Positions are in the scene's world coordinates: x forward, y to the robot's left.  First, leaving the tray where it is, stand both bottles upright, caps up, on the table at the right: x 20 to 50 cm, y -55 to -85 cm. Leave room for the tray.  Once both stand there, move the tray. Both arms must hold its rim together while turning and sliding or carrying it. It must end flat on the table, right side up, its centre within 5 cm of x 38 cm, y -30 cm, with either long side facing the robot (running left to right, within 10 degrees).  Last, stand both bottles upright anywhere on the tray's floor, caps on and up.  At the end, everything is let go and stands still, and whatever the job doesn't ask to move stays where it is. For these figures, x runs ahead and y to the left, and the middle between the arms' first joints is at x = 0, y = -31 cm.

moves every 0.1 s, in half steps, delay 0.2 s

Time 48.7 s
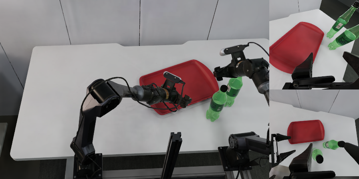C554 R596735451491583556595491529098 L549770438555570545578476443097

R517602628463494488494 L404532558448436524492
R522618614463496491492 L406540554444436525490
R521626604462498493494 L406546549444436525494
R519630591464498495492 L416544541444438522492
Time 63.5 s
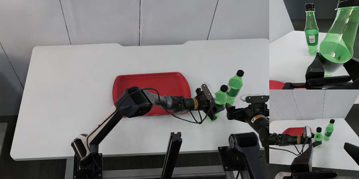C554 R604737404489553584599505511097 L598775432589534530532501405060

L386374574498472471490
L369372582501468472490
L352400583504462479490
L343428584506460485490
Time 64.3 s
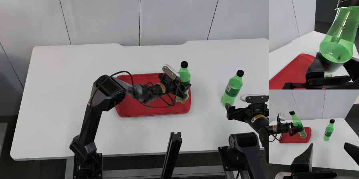C554 R604737404489553584599505511097 L551760454574531560565493424060

L337488579511456502490
L340494577512456503490
L358500568512460503490
L376502559511466502490
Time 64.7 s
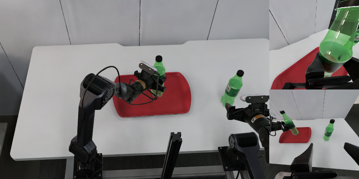C554 R604737404489553584599505511097 L524763465555535575581496442060

L406500549513474500490
L427502540511480502490
L458494527510488500490
L479486519510494497490
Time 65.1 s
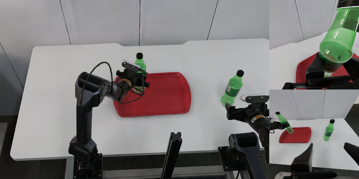C554 R604737404489553584599505511097 L506768472541537584590500456060

L495478514512498496490
L498478514512498496490
L500476513512498496490
L498476511512498496490
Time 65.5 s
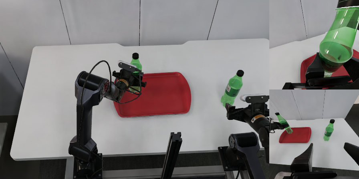C554 R604737404489553584599505511097 L503769472538537584591500458060

L500480510510500497490
L500486507506500498490
L501494504
hold
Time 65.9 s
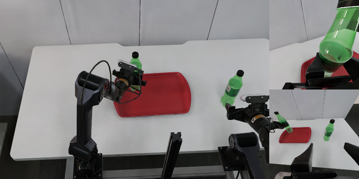C554 R604737404489553584599505511097 L503766473539533586591501459060

hold
L501496502
L501496502
L501496502
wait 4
L500514503
L501530504
L501540504503500500490
L501542504
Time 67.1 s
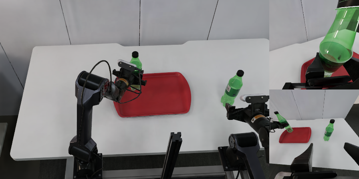C554 R604737404489553584599505511097 L503768474538533586591500459060

L500530503
L498522501
L500512500
L500508500
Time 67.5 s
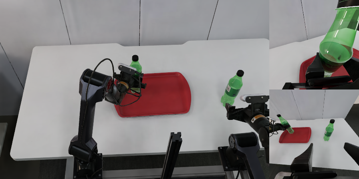C554 R604737404489553584599505511097 L503773475539532587591501459060

L500506500
L500504500
L502504499501500502514
L500504500
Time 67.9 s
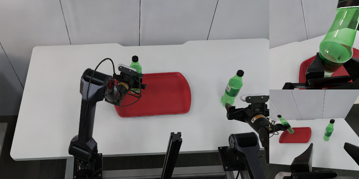C554 R604737404489553584599505511097 L503774475539532587591501459060

L499504498501500502535
L499506498498500501526
L500506497498500501513
L499506498
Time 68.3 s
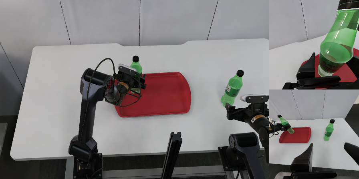C554 R604737404489553584599505511097 L504774475539530587591502459096

L499506498
L499504498
L487490477
L479476456500498500500
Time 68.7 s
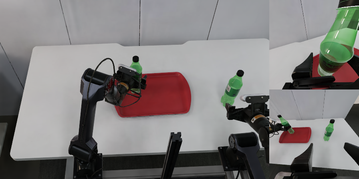C554 R604737404489553584599505511097 L503774475539531587591502459096

L466454415504498502500
L460432387507498502500
L503428372510510500500
L549434370510524497500
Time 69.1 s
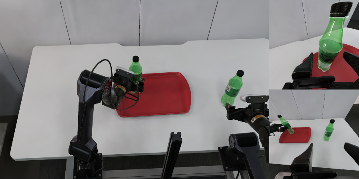C554 R604737404489553584599505511097 L498769464537531587591503460096

L609456399508534497500
L646476427505540496500
L666492457502540496500
L676504474500538497500
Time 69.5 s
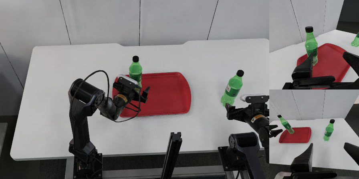C554 R604737404489553584599505511097 L513760447552526581583505445096

L679514482498536497500
L681520483498534497500
L680522486499532496500
L682522488499532496500
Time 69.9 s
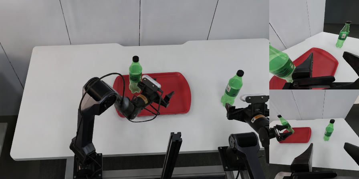C554 R604737404489553584599505511097 L542761444568523569571504429096

L682522488501530494500
L682522488502528493500
L677522491501524492500
L671520493501522492500
